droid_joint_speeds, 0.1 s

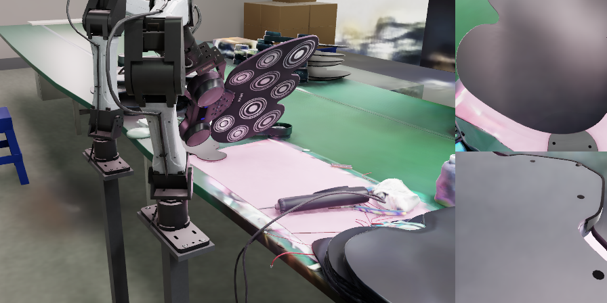R joints 56 61 69 -62 16 -26, 184 -26 259, 54 31 -78, 84 -30 46, 88. L joints 36 95 82 -91 65 105, 299 250 250, 45 -80 -41, -87 -50 1, 98. Camera -371 -1055 526, 48 80 -35, 86 -52 0

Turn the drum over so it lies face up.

[-0.01, 0.01, -0.01, -0.01, 0.01, -0.01, 0.20, 0.00, 0.00, 0.00, 0.00, 0.00, 0.00, 0.00]
